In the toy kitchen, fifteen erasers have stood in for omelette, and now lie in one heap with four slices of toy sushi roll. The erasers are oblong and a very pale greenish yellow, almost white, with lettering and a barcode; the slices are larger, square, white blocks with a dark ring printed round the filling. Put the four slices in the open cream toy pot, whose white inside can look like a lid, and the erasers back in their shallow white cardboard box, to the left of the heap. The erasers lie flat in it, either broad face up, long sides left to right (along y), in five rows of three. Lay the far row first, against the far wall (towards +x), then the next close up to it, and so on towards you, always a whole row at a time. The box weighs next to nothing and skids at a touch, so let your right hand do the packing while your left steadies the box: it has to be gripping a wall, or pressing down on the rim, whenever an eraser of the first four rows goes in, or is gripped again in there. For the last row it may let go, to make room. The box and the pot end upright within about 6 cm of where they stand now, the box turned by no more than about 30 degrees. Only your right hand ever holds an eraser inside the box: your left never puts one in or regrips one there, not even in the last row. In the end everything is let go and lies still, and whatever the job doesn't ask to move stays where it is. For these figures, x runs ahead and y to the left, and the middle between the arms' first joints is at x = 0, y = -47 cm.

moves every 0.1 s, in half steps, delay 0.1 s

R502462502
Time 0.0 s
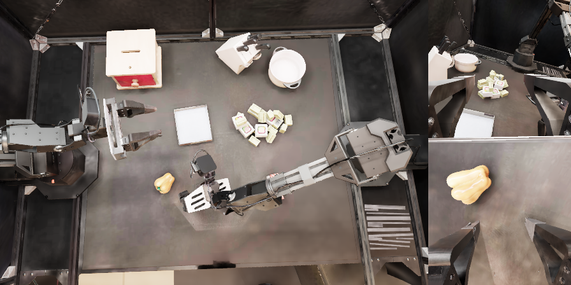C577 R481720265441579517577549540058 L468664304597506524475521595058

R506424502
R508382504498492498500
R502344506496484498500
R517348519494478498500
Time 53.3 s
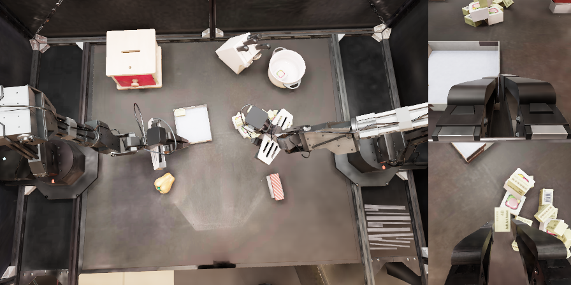C577 R529704305457587525545496589019 L481718302590542513485501599001

R439480529506482496490
R431492531508476494490
R437494531508480496490
R437496531508480498490
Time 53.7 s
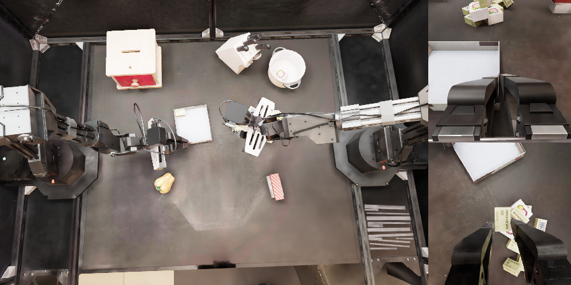C577 R518702310458588523530490595019 L481718302590542513485501599001

R429498531512476499490
R435496529510478500490
R433496531510478502490
R426498533512474505490
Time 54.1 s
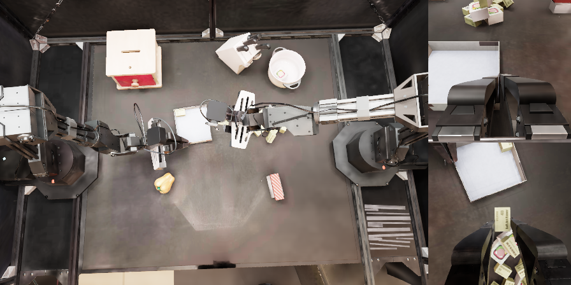C577 R508703315457587523515482597019 L481718302590542513485501599001

R435498531510478506490
R435510529510478508490
R437518527510478510490
R443520525510478508490
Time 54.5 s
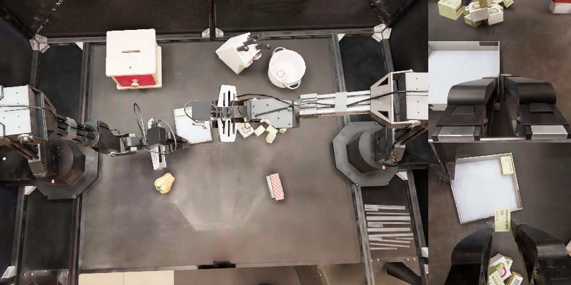C577 R497706320452585521499475597019 L481718302590542513485501599001

R451514524508484508490
R457508522506490508490
R465502518504494508490
R469498517502494508490
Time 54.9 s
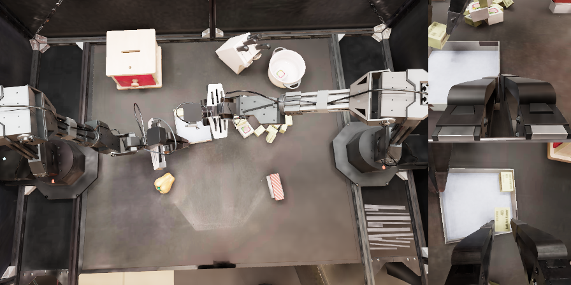C577 R490711323449583520489470595019 L481718302590542513485501599001

R473494513502496508490
R477492513500498508490
R477490511500498508490
R477490511502498508490
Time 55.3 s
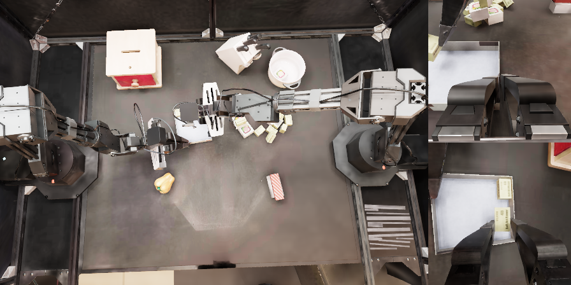C577 R486713325447582519485469594019 L481718302590542513485501599001

R479490511502498506490
R482488509502498506490
R486486507500500506490
R490484506500500506490
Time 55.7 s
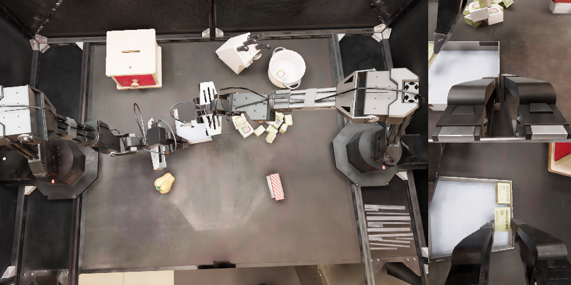C577 R484714326446582519483468593019 L481718302590542513485501599001

R490482504500500506490
R492482506498502506490
R492482504498502506490
R494484504
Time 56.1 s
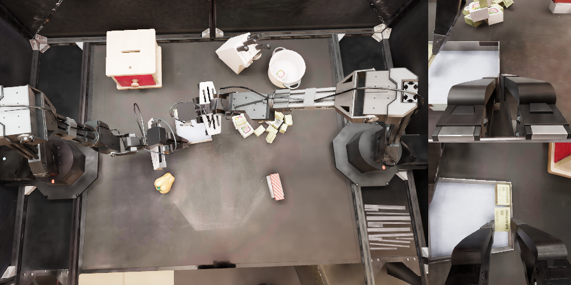C577 R484714326445582518484468593019 L481718302590542513485501599001

R496486502
R498490500
R498490500
R498490502
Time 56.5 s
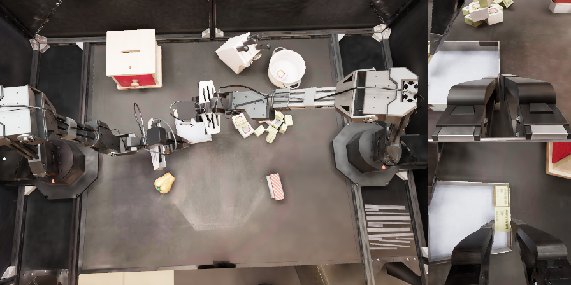C577 R483714326444581518484468594019 L481718302590542513485501599001

R500490502
R500492502
R498494500
hold
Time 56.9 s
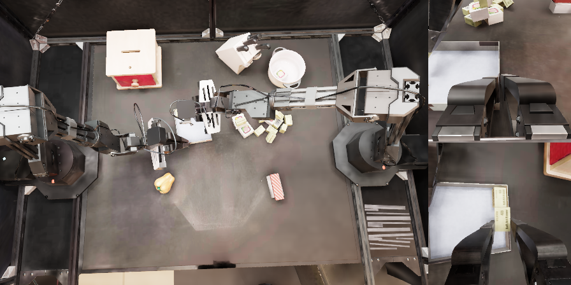C577 R483713327444581518485468594019 L481718302590542513485501599001

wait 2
R504506500502498498490
R508512504504496496490
R506514502
R504518502
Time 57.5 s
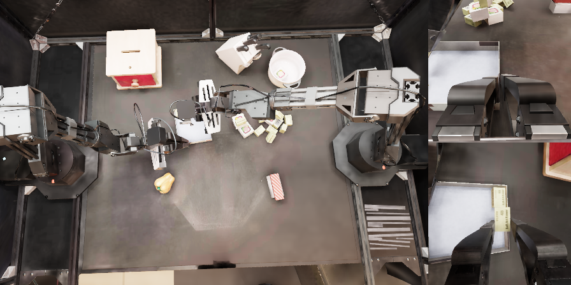C577 R483713327444581519484467593019 L481718302590542513485501599001

R504526500498500496490
R504532500498500494490
R506538500498500492490
R504538500498500492490
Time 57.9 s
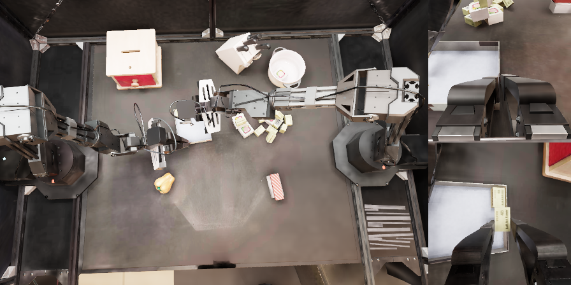C577 R483713327444581519483467593019 L481718302590542513485501599001

R506540500498500492490
R506540500498500492490
R504536498498500494490
R504530498
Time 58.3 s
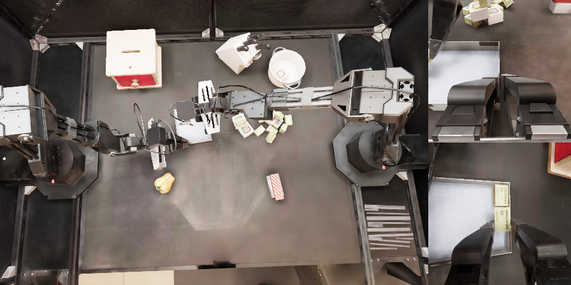C577 R483716327445582518482468593019 L481718302590542513485501599001

R504526498
R504524498
R504524498
R504518498
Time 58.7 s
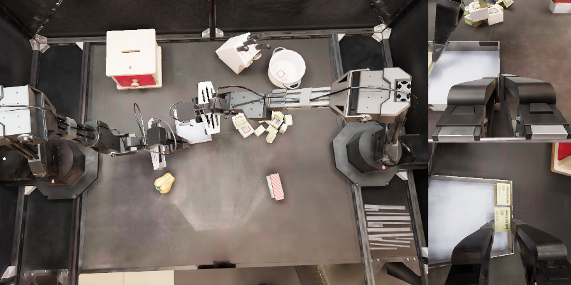C577 R483718327446582518482468593019 L481718302590542513485501599001

R502510500
R502506500
hold
hold
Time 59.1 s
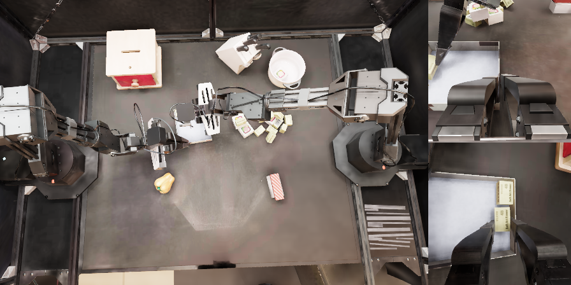C577 R484719327447583518482468593019 L481718302590542513485501599001

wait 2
R500500504
R496500508
R494500508500502500490
R494496508
R496498504
R496496502
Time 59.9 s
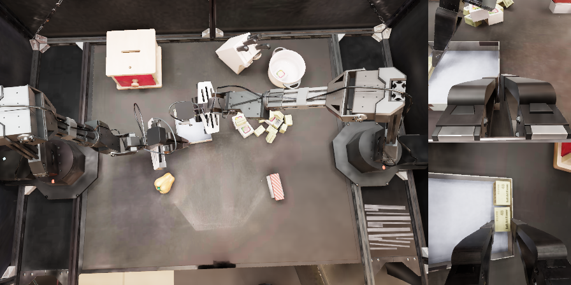C577 R483720328447583518483469593019 L481718302590542513485501599001

hold
R498496500
hold
hold
R498496500
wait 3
R500498500500500500514
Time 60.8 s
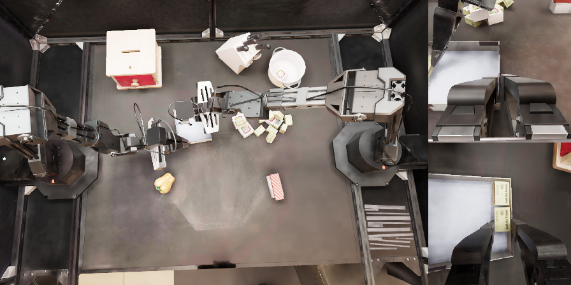C577 R483719328447583518483469593019 L481718302590542514485501599001

R500500500500500500508
hold
hold
hold
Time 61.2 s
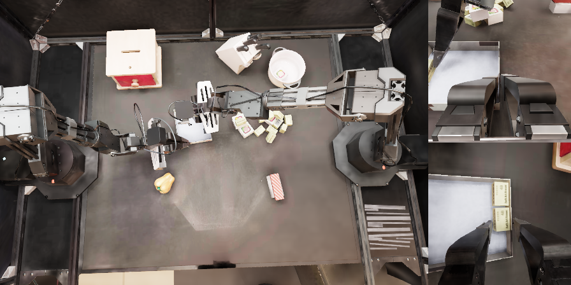C577 R483719328447583518483469593026 L481718302590542513485501599001

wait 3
R500486500502500504500
R500470500502500506500
R514458501502502506500
R532450501
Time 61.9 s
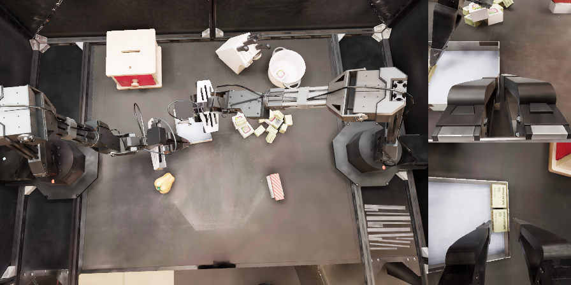C577 R483717329446582519483467593026 L481718302590542513485501599001

R552446500494514498500
R570444501488526491500
R582454502485532487500
R588464500485532485500
